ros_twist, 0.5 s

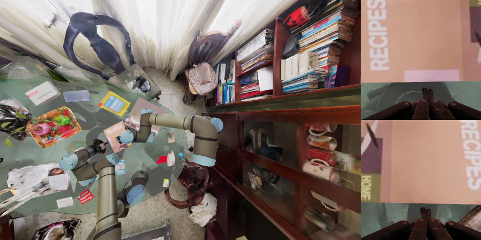R 381 204 31, 4 17 -98, 96 -26 0, 0. L 434 402 30, -4 -17 -98, -96 26 -1, 0. Camera 367 -52 996, -17 -16 -97, -59 -77 23

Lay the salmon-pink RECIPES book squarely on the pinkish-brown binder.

right_twist: {linear: {x: 0.002, y: 0.005, z: -0.010}, angular: {x: 0.00, y: 0.00, z: 0.00}}
right_gripper: {position: 0.000}
left_twist: {linear: {x: -0.003, y: -0.005, z: -0.012}, angular: {x: 0.00, y: 0.00, z: 0.00}}
left_gripper: {position: 0.000}
